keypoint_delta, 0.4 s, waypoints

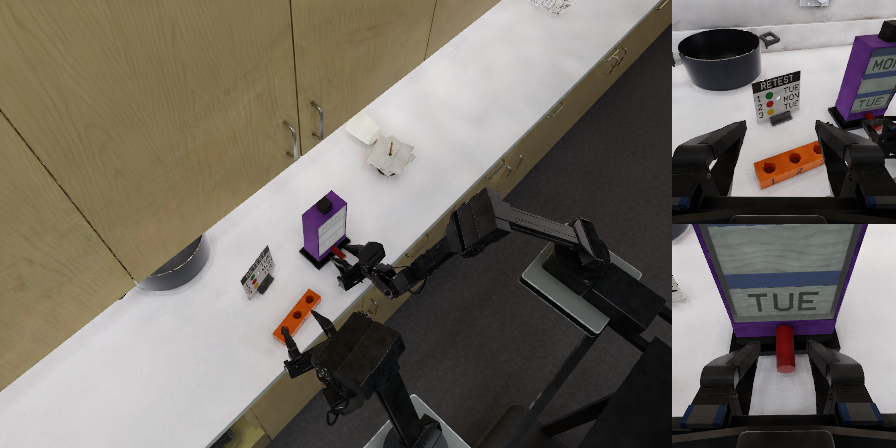R 25 1224 639, -64 38 66, 72 -1 70, 42. L -66 1065 386, -50 21 84, 86 -1 52, 65. Camera 1264, 1 86 51, 100 -1 0

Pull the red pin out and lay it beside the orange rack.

R501501502503503502496502496 L500501500500498500500497500
